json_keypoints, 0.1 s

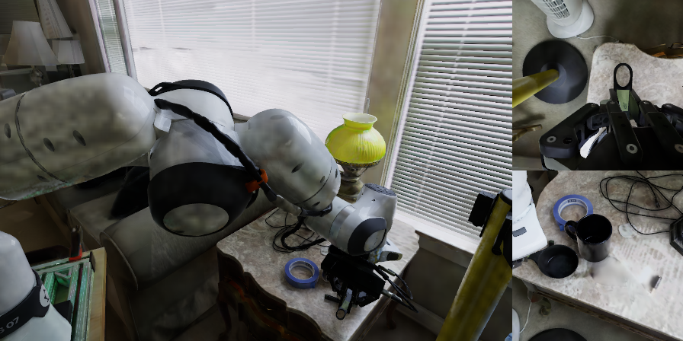R 672 -61 56, -12 -4 -99, -46 89 2, 19. Camera 241 -444 717, 36 82 -45, 91 -41 0
{"arm": {"points": [687.0, -57.0, 175.3, 681.1, -78.9, 55.9, 663.1, -44.1, 56.8]}}

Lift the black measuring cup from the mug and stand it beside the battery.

{"arm": {"points": [691.3, -56.1, 178.0, 680.1, -69.9, 58.9, 670.5, -52.4, 59.4]}}
